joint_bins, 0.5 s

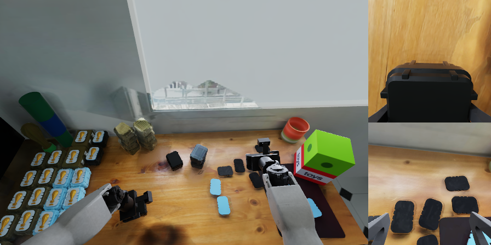R joints 7 -8 1 98 1 -40 0, 588 -275 169, 79 -7 -61, 2 -99 14, 89. L joints 2 51 -39 -96 -12 34 49, 391 275 46, 6 -21 -98, -97 -26 0, 63. Torso joints -100. Base. Camera 161 59 901, 65 0 -76, 0 -100 -1

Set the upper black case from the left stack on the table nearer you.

128 128 128 128 128 128 128 254 121 126 129 131 129 129 120 63 128 128 128 128
